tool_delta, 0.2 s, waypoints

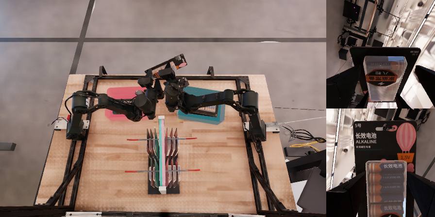R 23 772 571, -1 0 100, 33 94 1, 56. L -56 797 548, 9 -7 99, -35 -94 -4, 79. Camera 1026, -1 91 42, 100 1 0

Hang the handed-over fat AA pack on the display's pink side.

R500500500500500500459 L499500488500500500501
